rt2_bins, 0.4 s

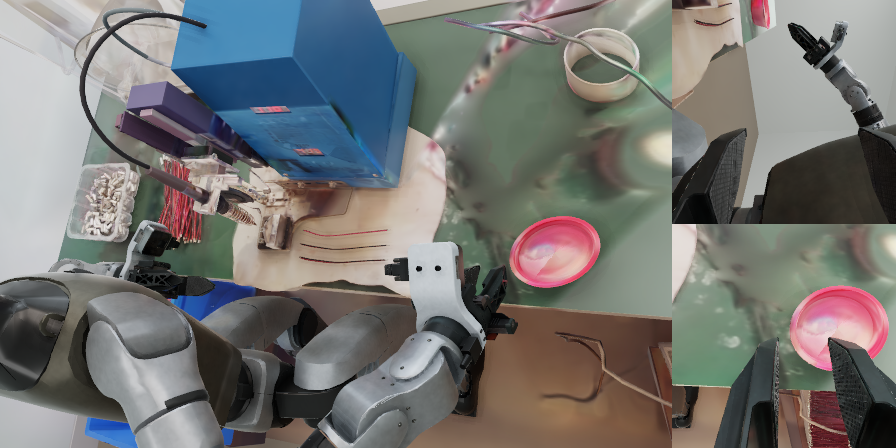R 107 -392 98, 71 -14 -69, 1 -98 22, 25. L 83 14 94, 2 -100 0, -6 -1 100, 61. Camera -3 -550 722, 23 47 -85, 11 -88 -46

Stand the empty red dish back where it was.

0 128 128 128 128 128 128 176 128 128 128 128 128 128 62
